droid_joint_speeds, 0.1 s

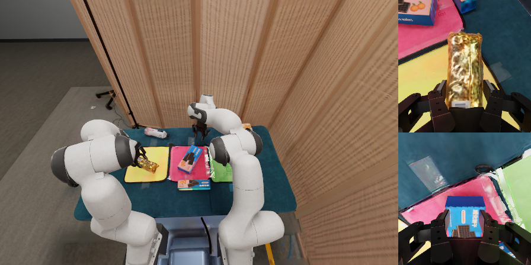R joints 12 42 5 -81 10 107 -8, 623 -33 122, -31 15 -94, -44 -90 1, 44. L joints -10 11 32 -136 -30 120 110, 404 335 118, -19 -45 -87, -93 37 1, 54. Camera -116 -47 1087, 63 1 -78, 3 -100 0

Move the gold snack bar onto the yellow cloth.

[0.00, 0.00, 0.00, 0.00, 0.00, 0.00, 0.00, 0.47, 0.13, 0.33, -0.13, 0.31, -0.13, -0.04, 0.06, 0.36]
